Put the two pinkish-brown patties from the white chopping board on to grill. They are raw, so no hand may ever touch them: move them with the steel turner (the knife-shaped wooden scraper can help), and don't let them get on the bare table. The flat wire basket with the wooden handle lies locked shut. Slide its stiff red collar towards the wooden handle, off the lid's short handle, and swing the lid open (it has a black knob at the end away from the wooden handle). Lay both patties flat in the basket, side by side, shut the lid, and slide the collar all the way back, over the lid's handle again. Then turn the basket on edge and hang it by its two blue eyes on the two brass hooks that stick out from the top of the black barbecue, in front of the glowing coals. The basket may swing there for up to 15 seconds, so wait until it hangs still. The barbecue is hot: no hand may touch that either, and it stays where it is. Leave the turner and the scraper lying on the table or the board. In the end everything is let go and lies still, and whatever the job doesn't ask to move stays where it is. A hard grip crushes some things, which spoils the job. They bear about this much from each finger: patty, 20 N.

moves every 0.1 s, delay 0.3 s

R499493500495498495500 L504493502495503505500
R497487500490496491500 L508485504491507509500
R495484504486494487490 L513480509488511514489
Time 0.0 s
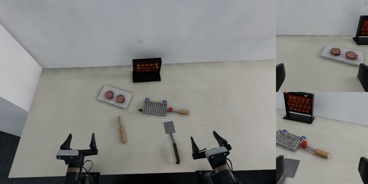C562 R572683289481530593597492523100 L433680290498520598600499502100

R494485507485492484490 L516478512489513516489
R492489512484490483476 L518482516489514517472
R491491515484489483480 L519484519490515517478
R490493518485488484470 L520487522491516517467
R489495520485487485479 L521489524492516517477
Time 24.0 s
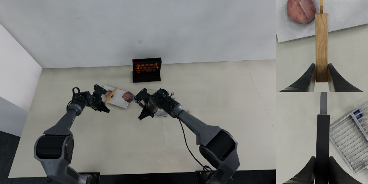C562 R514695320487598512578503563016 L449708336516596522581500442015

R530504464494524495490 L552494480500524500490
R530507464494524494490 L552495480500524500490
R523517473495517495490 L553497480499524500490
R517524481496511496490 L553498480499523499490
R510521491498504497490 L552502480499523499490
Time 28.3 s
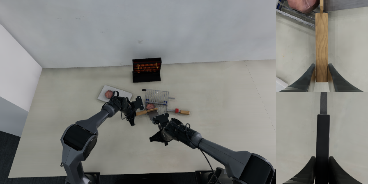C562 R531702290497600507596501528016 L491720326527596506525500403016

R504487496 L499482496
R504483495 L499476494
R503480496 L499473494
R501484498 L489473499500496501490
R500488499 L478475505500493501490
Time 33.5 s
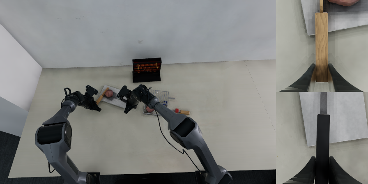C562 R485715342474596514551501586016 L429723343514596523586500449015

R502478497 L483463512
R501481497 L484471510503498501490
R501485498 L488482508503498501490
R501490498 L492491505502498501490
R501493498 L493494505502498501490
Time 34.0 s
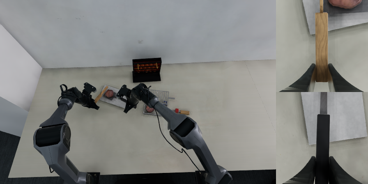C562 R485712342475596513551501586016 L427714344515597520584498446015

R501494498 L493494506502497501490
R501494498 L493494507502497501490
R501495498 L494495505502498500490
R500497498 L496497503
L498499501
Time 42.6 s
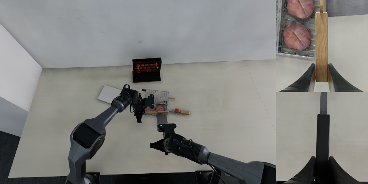C562 R533697280497599513600502503016 L504708327526597499500499400016

R532515493497476506490 L465489483499523499490
R524517495500475508490 L464501480498523499490
R518518498504476510490 L465507479498523499490
R514519501508477510490 L468521480498522499490
R511520503510478510490 L470533481498521499490
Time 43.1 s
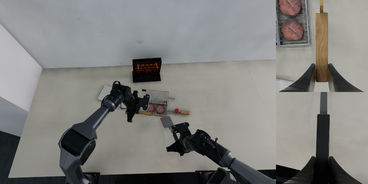C562 R549699278489599505595509529016 L494698322526597495475501403016

R509521507513479508490 L479549487498515499490
R509522509516481507490 L488559494499509499490
R509526512518483504490 L496557499499504498490
R510530515520484501490 L499552499
R505534514517489497490 L500533499
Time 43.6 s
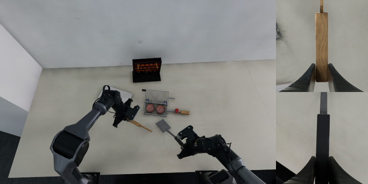C562 R555707279474596510580516557016 L483710315523596486451499413016

R501538512514493494490 L499519498
R500532507507498495490 L499513498
R502524504504500497490 L499515498
R503516501 L498517497
R504513500 L498516497
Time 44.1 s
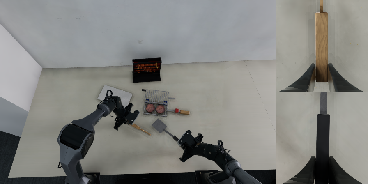C562 R556719283471592525569502572016 L483722316524596487449501414016

R504510498499501498524 L498513496498499500523
R504508497499501498524 L498510496498498500523
R504507496498501498518 L498509496498499500518
R505507495498501498500 L498508496
R505507494497501498500 L498508496
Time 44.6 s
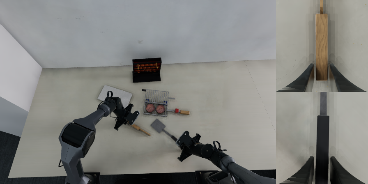C562 R555722285471591529570500572037 L483724316524596487449501414036

R505507495497501498500 L498508496
R504506495 L498507496
R503504496 L499504498
R502502498
R502490500500499500500 L500489502501499500500
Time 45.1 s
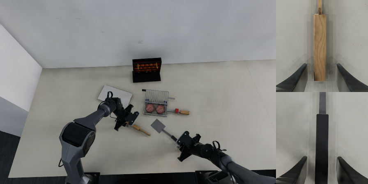C562 R556723284472592527570500571038 L483726315524596485450500414037

R503478501 L499477504
R503468519501492500500 L506467520504496499500
R503464536501485500500 L513460536506493498500
R503468552502479501500 L520463550509489498500
R502475558502476501500 L522469554510488498500
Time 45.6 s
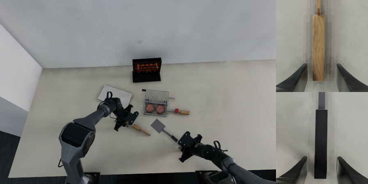C562 R557719285473593525569501572038 L483723316525596486451500413037

R501481559502475502500 L523478555509487498500
R500484559501476502500 L525482555509487498500
R499486559501476503505 L527482555510488498500
R499487559501476503505 L528482555510488498500
R500492557501476502500 L527483553510488498500
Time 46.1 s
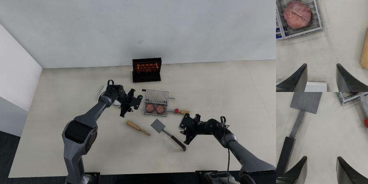C562 R558710308466592518545499589038 L492711340531595505467515407037

R500496554501477501500 L525485551509488498500
R499505537501483501500 L520491539507490498500
R498512521500489501500 L515496529505493499500
R498509507500494501500 L508498515503496500500
R498502503 L504497507
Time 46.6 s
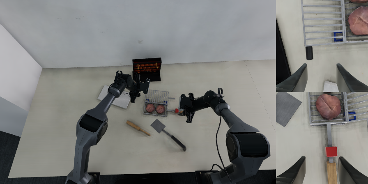C562 R557710332460591508518499598042 L502707362532592522483528406037

R498496503 L502495502
R498494503 L502493501
R498494503 L502493501
R498494503 L502493501
R498495503 L502494500
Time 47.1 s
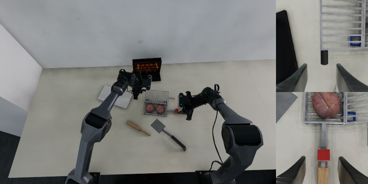C562 R557714333460592505513501599042 L503709366531592524487529405037

R499496501 L501495500
R499497500 L500497500
L500497501
L500497501
L500498501
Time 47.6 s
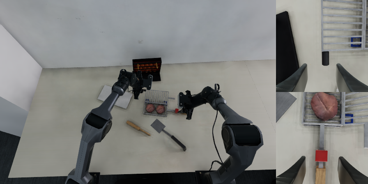C562 R557713334459591505512500599042 L504708366530592525486530406037

hold
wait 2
R498511501 L501512501
R496523502 L503524503
R496529502 L504530504
R496532500 L504534503
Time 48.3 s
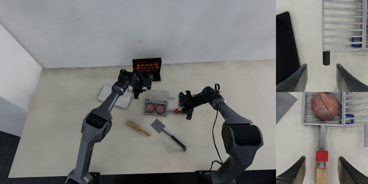C562 R557713334459591505512500599042 L504708366531592525487530406037

R496526498 L504530501
R496521497 L504524501
R497515496 L503516500
R498511496 L503511499
R499509496499500499460 L502508499500501500463
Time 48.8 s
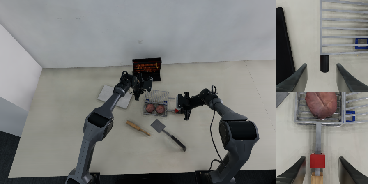C562 R556721335459591507513498599042 L504716367530592526487531406037

R499508496498500499460 L502507499499501499463
R499508496498500499473 L502508498499501500477
R499507496499500499482 L502508498499500500489
R499506497499500499482 L502507498499500499489
R499506496498500499482 L502507498499500500489
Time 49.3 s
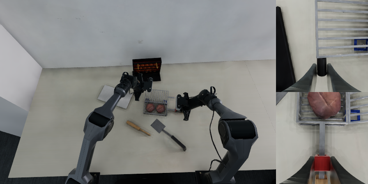C562 R556722335458591507513498599020 L504717368530592526487531406012

R499506496 L501506498
R499506496 L501506498
R501506496 L500495492
R503506496 L499484486
R504506495 L497478477
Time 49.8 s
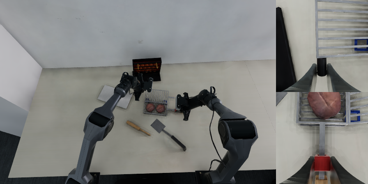C562 R555722335458591507514499599020 L505717368530591527486532406012

R506506495 L497472471
R506506495 L497474465
R505506495 L497480462
R505506495 L496489459
R505506495 L496496458
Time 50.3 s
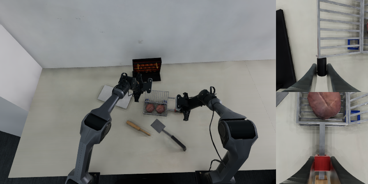C562 R555722335458591507513498599020 L503710362531591527488532406012

R505506496 L495505458
R505506495 L496511459
R505506495 L496519463
R505506496 L496525466
R504506495 L497530473
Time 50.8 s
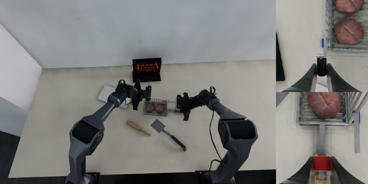C562 R555722335458591507513499599020 L502708345531591527488532406012

R504506495 L498528481
R504505495 L500524491503501499490
R504505495 L500526495
R504505495 L500517497
R504505495 L501508498
